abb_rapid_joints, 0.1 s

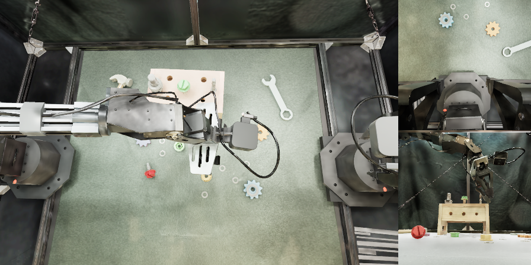R joints 2 -51 35 -2 96 4, 2 -336 258, 1 20 -98, 100 0 1, 58. L joints 4 22 -7 -2 54 11, 41 -65 127, -1 -38 -92, 100 -7 1, 48. Camera -58 -45 645, 25 5 -97, 2 -100 -5
T_ROB_R: MoveAbsJ [2.3,-51.3,34.6,-2.0,95.8,4.3], vmax, fine, tool0;
T_ROB_R: g_MoveTo 57.5;
T_ROB_L: MoveAbsJ [4.0,22.0,-6.8,-2.0,53.7,10.8], vmax, fine, tool0;
T_ROB_L: g_MoveTo 47.9;

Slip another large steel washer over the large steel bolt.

T_ROB_L: MoveAbsJ [-0.7,31.1,-14.3,-0.4,53.0,7.3], vmax, fine, tool0;
T_ROB_L: g_MoveTo 48.8;
